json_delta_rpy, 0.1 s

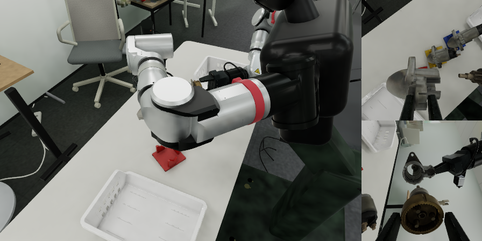R 300 -18 316, 67 75 -1, 1 0 100, 62. L 418 163 373, 21 -28 -94, -62 -78 10, 17. Camera 41 691 913, 31 -61 -73, -89 -45 0

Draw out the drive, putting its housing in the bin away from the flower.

{"right": {"grip": 0.23}, "left": {"position": {"x": -1.0, "y": 31.1, "z": -22.4}, "rotation": {"roll": -0.7, "pitch": 3.1, "yaw": 2.4}, "grip": 0.00}}
